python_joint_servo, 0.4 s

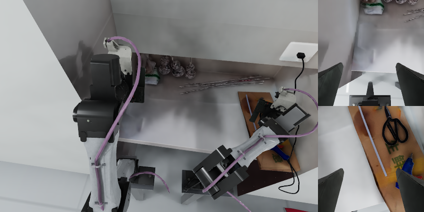R joints -53 63 51 -24 -28 -22, 247 -385 202, 81 -27 -53, -30 -95 3, 83. L joints 3 58 108 -81 3 2, 181 175 418, 86 -1 -51, -1 -100 0, 85. Camera -183 49 896, 54 3 -84, 8 -100 2
right.servo_j([-0.920, 1.103, 0.887, -0.426, -0.491, -0.376])
right.gripper.move(0.083)
left.servo_j([0.053, 1.008, 1.879, -1.410, 0.055, 0.029])
left.gripper.move(0.085)

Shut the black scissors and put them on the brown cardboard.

right.servo_j([-0.929, 1.022, 0.857, -0.402, -0.563, -0.324])
right.gripper.move(0.087)
